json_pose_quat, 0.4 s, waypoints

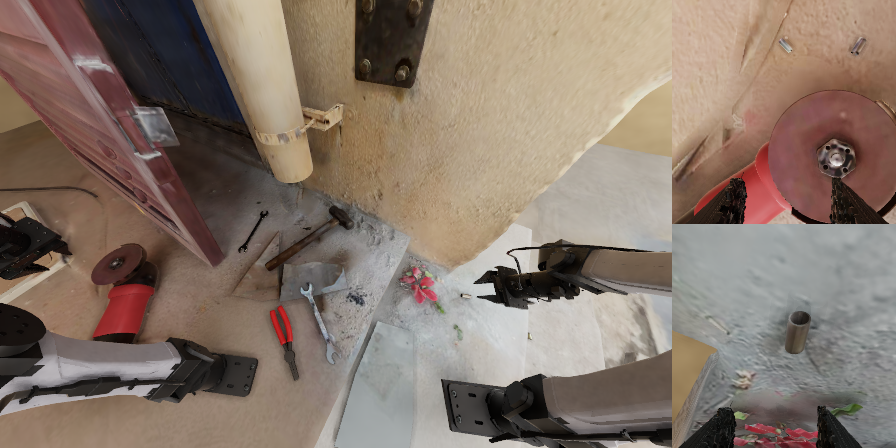R 263 -382 255, 16 36 -92, -99 3 -16, 40. L 167 647 508, 12 40 -91, 93 -36 -4, 41. Camera 55 1 849, 58 10 -81, 10 -99 -5
{"right": {"position": [0.263, -0.382, 0.255], "rotation": [0.187, -0.693, 0.692, 0.074], "gripper": 0.040}, "left": {"position": [0.167, 0.647, 0.508], "rotation": [0.136, -0.809, -0.548, -0.164], "gripper": 0.041}}

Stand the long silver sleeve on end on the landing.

{"right": {"position": [0.262, -0.377, 0.250], "rotation": [0.198, -0.675, 0.705, 0.092]}, "left": {"position": [0.169, 0.676, 0.517], "rotation": [0.146, -0.783, -0.573, -0.191], "gripper": 0.040}}
